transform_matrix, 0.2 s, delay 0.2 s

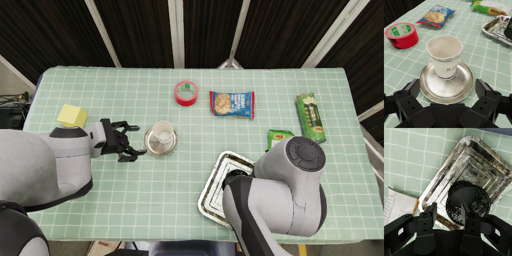R 345 -195 149, -1 0 -100, -23 97 1, 38. L 476 193 93, 33 -72 -61, -91 -42 -1, 85. Camera 230 -1 852, 37 2 -93, 6 -100 1
right matrix: -0.972 -0.235 -0.008 0.345 -0.235 0.972 0.005 -0.195 0.006 0.006 -1.000 0.149; gripper: 0.038
left matrix: 0.247 -0.909 0.335 0.476 -0.554 -0.416 -0.721 0.193 0.795 -0.007 -0.607 0.093; gripper: 0.085

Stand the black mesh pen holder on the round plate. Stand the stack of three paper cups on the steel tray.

right matrix: -0.983 -0.185 -0.007 0.350 -0.185 0.983 0.000 -0.197 0.007 0.002 -1.000 0.142
left matrix: 0.243 -0.903 0.353 0.484 -0.519 -0.429 -0.740 0.188 0.820 -0.004 -0.573 0.085
